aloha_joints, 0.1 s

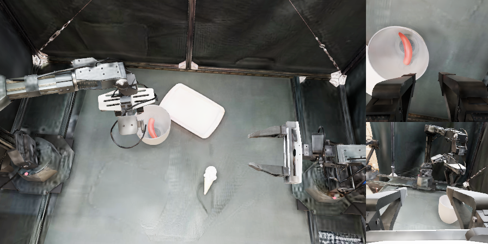R joints 0 -57 68 -4 -15 -3, -3 -173 299, -2 100 3, 99 1 12, 61. L joints 22 -4 14 1 81 96, 132 163 180, 0 3 -100, -25 97 2, 32. Camera -254 -3 980, 42 1 -91, 7 -100 2
[0.377, -0.070, 0.239, 0.023, 1.412, 1.674, 0.52, 0.000, -0.990, 1.190, -0.069, -0.260, -0.049, 1.00]

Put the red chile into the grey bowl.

[0.373, -0.140, 0.292, 0.019, 1.427, 1.675, 0.54, 0.000, -0.990, 1.190, -0.069, -0.260, -0.049, 1.00]
